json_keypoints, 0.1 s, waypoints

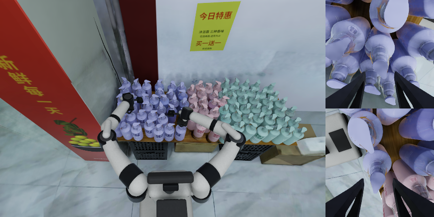R 427 -112 241, 5 7 -100, 96 -29 2, 48. L 537 268 245, -3 8 -100, -95 -32 1, 47. Camera -126 30 1308, 53 -1 -85, -2 -100 0
{"right": {"points": [421.4, -121.1, 360.5, 394.4, -102.5, 240.2, 459.5, -122.2, 241.7]}, "left": {"points": [541.3, 257.9, 364.5, 505.2, 257.0, 245.2, 569.1, 278.6, 244.8]}}

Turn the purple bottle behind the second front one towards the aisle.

{"right": {"points": [421.2, -122.2, 323.3, 393.1, -103.4, 203.2, 459.0, -122.9, 204.4]}, "left": {"points": [541.6, 257.4, 322.2, 505.4, 256.5, 202.8, 570.6, 278.7, 202.7]}}
